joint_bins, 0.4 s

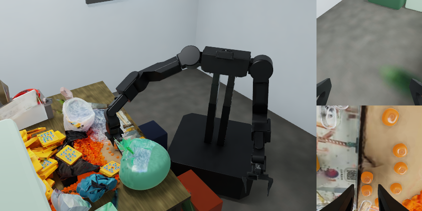R joints -38 57 51 -41 -25 62 33, 474 -568 43, 0 1 -100, 78 -63 -1, 30. L joints 6 -10 0 85 1 -1 -35, 609 279 78, 83 9 -55, 1 -99 -15, 99. Torso joints 200. Base. Camera 1624 101 1222, -78 -26 -56, -32 95 0

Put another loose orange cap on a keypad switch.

127 124 131 135 135 128 120 76 128 128 128 128 128 128 128 253 128 128 128 128
